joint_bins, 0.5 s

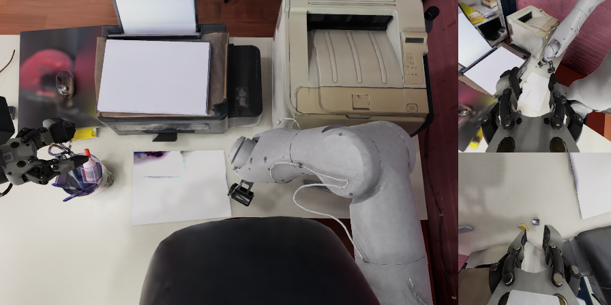R joints 25 -98 -65 -92 -45 -27 17, 380 -78 39, 15 -9 -98, 51 86 0, 33. L joints 103 -25 -134 -116 -27 -41 -67, 344 272 457, 38 -85 -36, -88 -46 16, 55. Camera 188 5 1017, 23 -1 -97, -4 -100 0

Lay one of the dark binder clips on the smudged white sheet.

119 126 124 137 125 129 126 72 128 128 128 128 128 128 128 118
